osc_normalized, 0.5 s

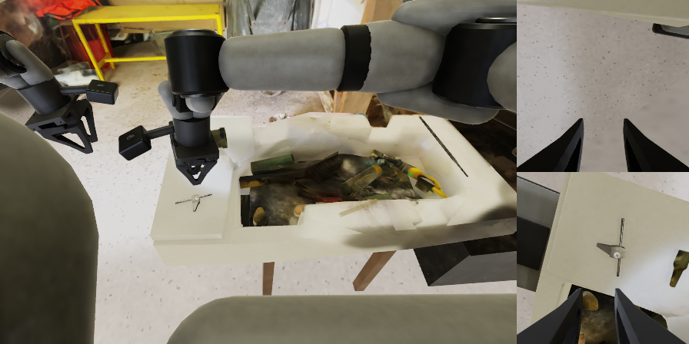R 393 178 2, -5 13 -99, 94 35 0, 25. L 461 397 26, 3 -17 -99, -99 -17 0, 33. Base. Camera 64 59 352, 69 0 -72, -1 -100 0

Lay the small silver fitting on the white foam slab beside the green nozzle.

[0.003, 0.009, 0.034, 0.005, 0.002, 0.001, 0.42, 0.000, 0.000, 0.000, 0.000, 0.000, 0.000, 0.25, 0.000, 0.000, 0.000]
